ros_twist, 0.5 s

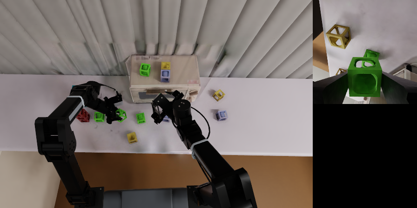R 403 -71 232, 76 48 -44, -64 70 -32, 83. L 372 135 121, -9 -60 -80, 91 27 -31, 44. Camera 56 -47 960, 41 -1 -91, -1 -100 0

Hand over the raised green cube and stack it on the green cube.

right_twist: {linear: {x: 0.094, y: -0.021, z: 0.059}, angular: {x: 0.11, y: 0.34, z: -0.56}}
right_gripper: {position: 0.084}
left_twist: {linear: {x: 0.032, y: 0.129, z: -0.016}, angular: {x: 0.55, y: -0.21, z: -0.32}}
left_gripper: {position: 0.024}
